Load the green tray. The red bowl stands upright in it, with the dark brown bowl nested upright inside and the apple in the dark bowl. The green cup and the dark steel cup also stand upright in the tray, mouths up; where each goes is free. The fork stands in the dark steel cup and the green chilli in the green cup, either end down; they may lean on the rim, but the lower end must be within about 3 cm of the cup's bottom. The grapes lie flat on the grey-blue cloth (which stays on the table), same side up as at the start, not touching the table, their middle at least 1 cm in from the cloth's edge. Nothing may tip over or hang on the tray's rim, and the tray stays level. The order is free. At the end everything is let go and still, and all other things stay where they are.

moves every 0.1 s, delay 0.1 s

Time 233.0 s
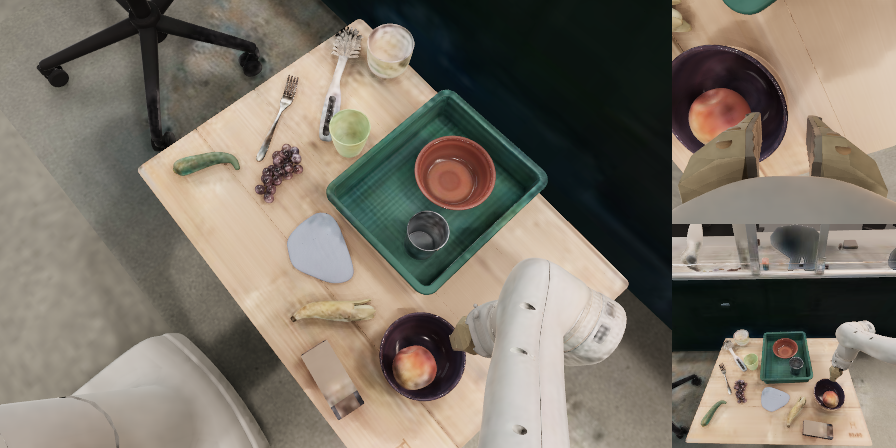C572 R555709268484599497597516519037e508586215

R500501497
hold
hold
R499506499
R498513499
R495525498
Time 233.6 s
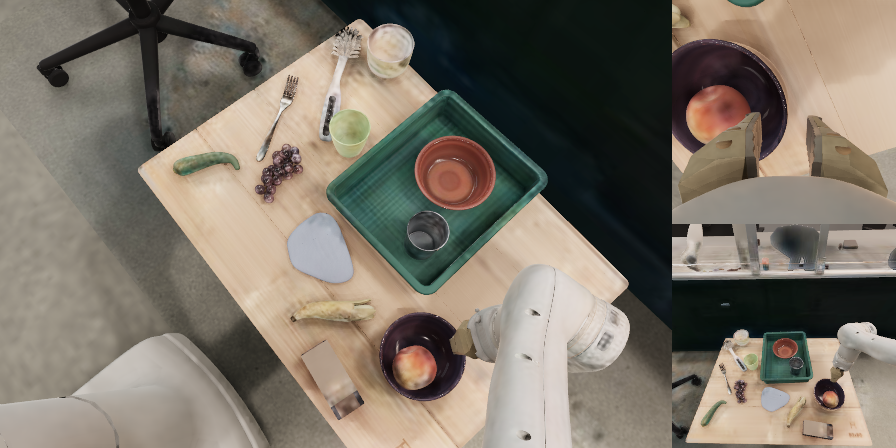C572 R555711268484599497597516519037e509588215

R493534497
R494528498
R496518499
R499508500499500500463
R499504500499500500463
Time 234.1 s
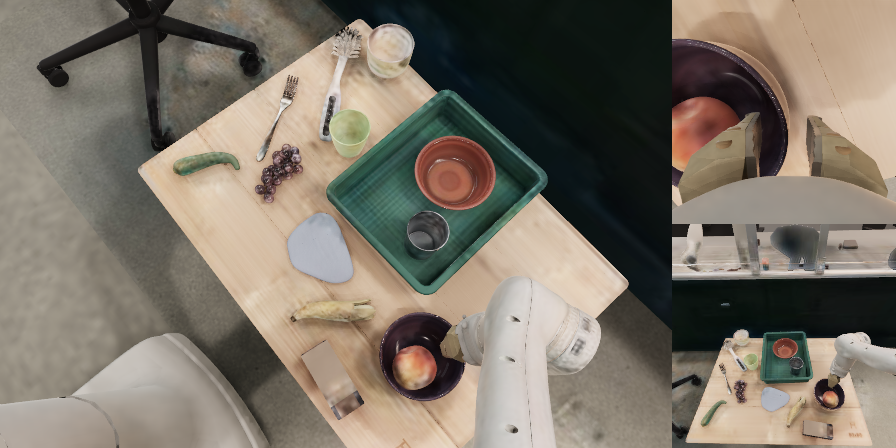C572 R553723267484599497597517519023e512592216

R500501500500500500477
R500500500500500499491
R500500500500500499491
R500500500500499500491
R500494500
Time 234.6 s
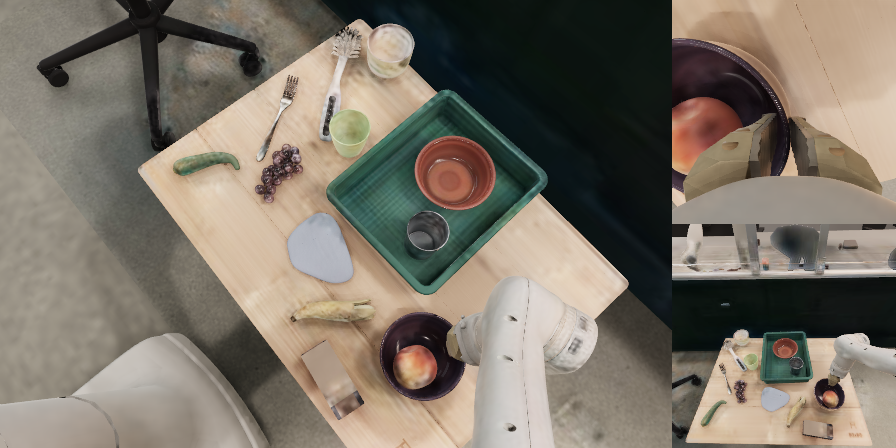C572 R553723267484599497597516519010e512591216

R500489500
R501476501
R501467502
R502471502
R501480502
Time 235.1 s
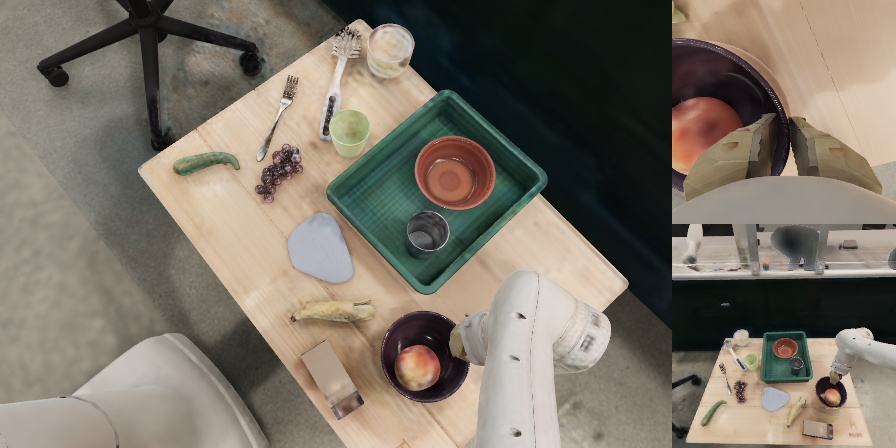C572 R553713267484599496597517519010e510588215

R500489501
R501494501
R500497501
R500497501
R500497501
R500497501
R500498500
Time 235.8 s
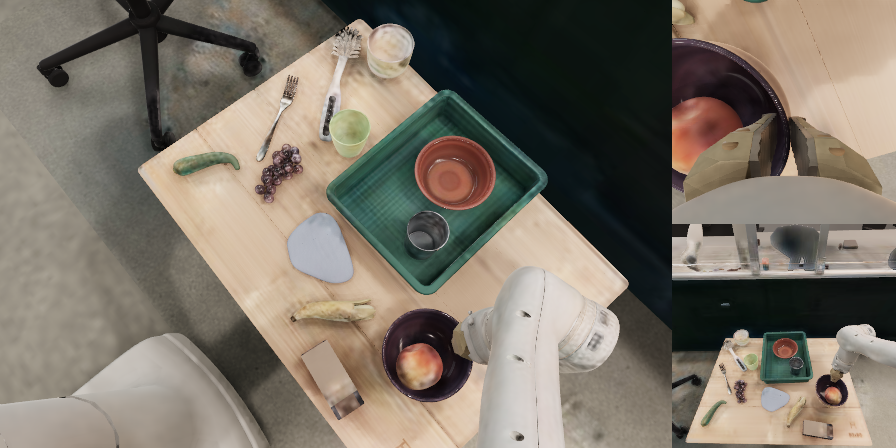C572 R553711267484599496597517519010e508586214

hold
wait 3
R501494503500502500491
R501489505
R503476513500506499491
R504465518500510498491
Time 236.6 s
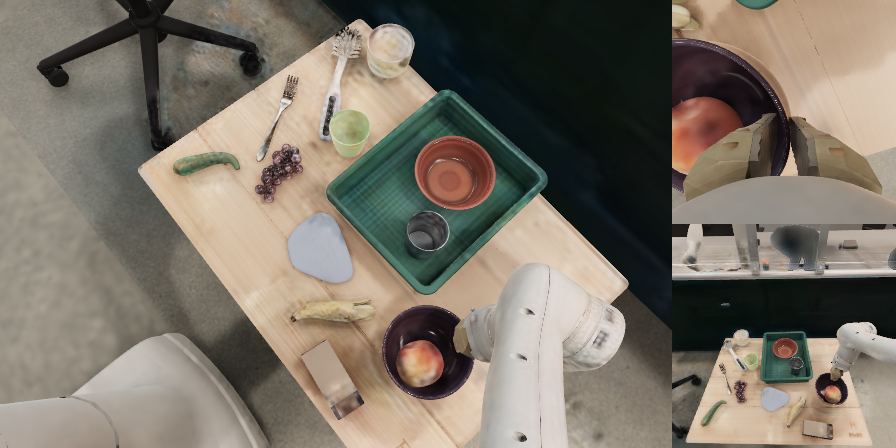C572 R553706268483599497598517514010e507584215

R508456533500516497491
R510454542500522498491
R511463557501527498491
R513474562500532498491
R512488568500534499491
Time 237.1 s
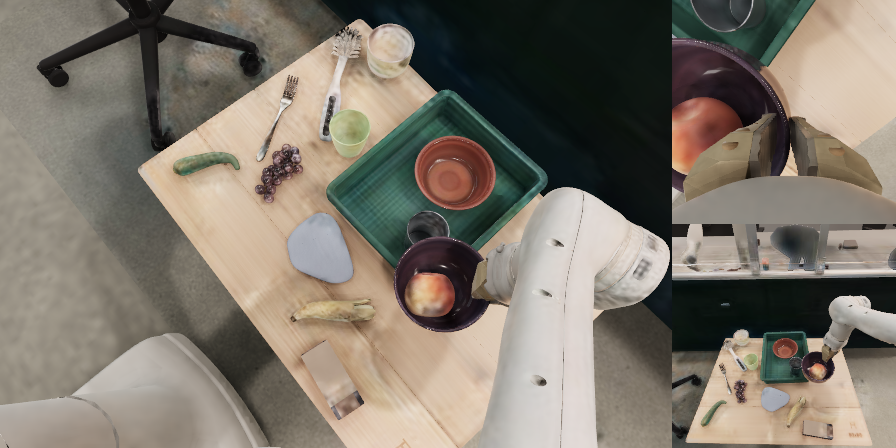C572 R557686291487599504594514469010e505581227

R513499569501534499491
R512511568501533500491
R512519567501533501491
R510534559501529501491e513535544
R510545551501525501491e513539539
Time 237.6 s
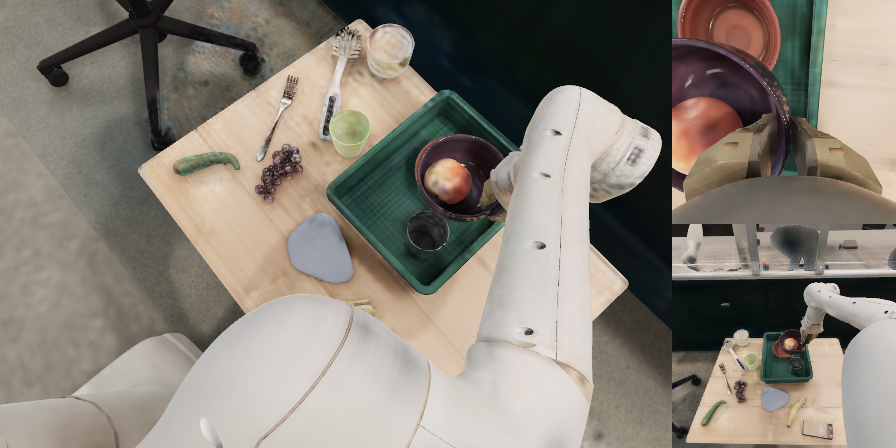C572 R564692325491599512558515420010e510590249

R506553533501516501491
R503555521500509500491
R502546507499505500491
R501536503
R502522501
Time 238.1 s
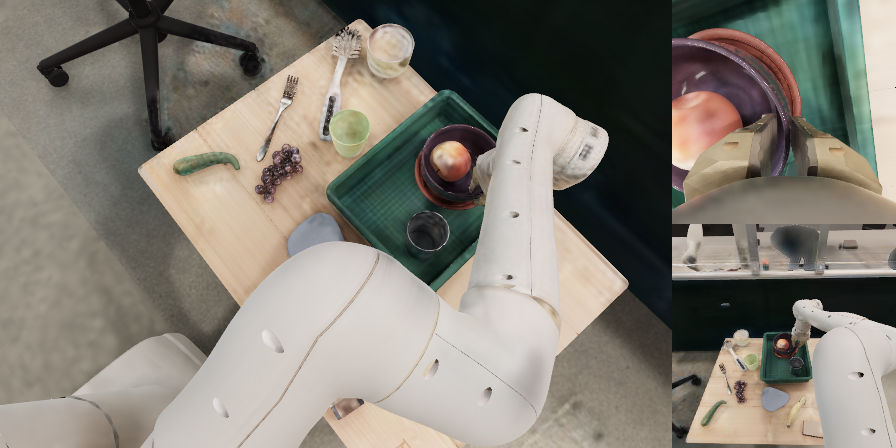C572 R565714334492599514543516411010e514604260

R501515501
R502507501501500499523
R501504500500500500523
R500503499500500500517
R500503500
